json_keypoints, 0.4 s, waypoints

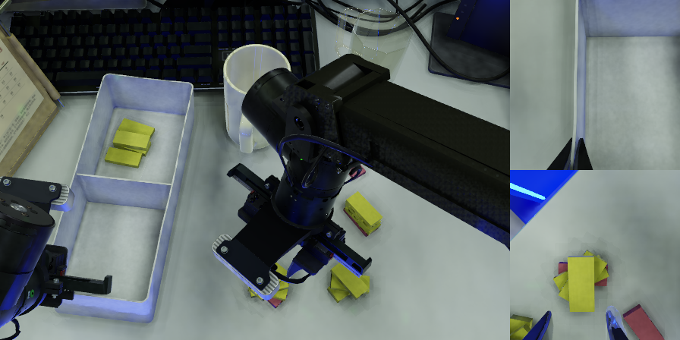R 266 -63 65, -20 16 -97, 67 74 -1, 34. L 260 189 60, 56 -8 -83, -14 -99 0, 2. Camera -5 -5 711, 51 -4 -86, -1 -100 4
{"right": {"points": [289.8, -82.9, 180.5, 247.9, -83.2, 64.9, 283.7, -43.2, 64.3]}, "left": {"points": [193.3, 198.1, 158.8, 258.8, 177.6, 59.8, 261.9, 199.6, 59.7]}}

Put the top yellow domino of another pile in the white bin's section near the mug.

{"right": {"points": [282.1, -76.3, 153.6, 238.5, -78.6, 38.6, 274.3, -37.3, 37.2]}, "left": {"points": [193.2, 198.2, 158.8, 258.8, 178.7, 59.7, 261.6, 198.8, 59.6]}}
